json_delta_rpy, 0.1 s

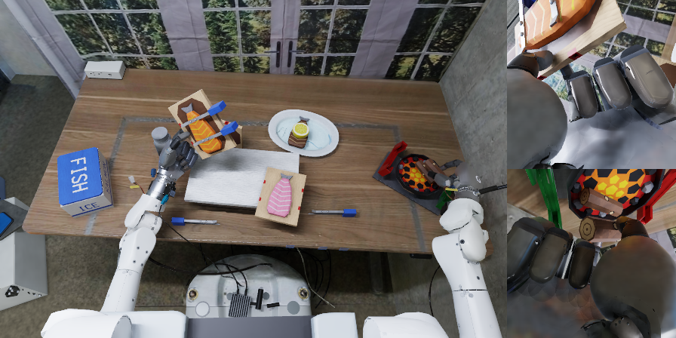R 482 -573 131, 53 17 -83, -29 96 1, 23, tips -54 -144 235, -54 -178 235, -25 -143 134, -4 -144 128, 9 -151 122. L 544 160 255, 14 -71 69, 81 -32 -49, 8, tips -75 150 218, -74 165 219, -40 140 131, -21 144 128, -4 149 121. Camera -2 -2 986, 50 -2 -86, -1 -100 1

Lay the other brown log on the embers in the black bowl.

{"right": {"position": {"x": 2.9, "y": 2.7, "z": -2.7}, "rotation": {"roll": 0.0, "pitch": 0.3, "yaw": 0.7}, "grip": 0.00}, "left": {"grip": 0.00}}
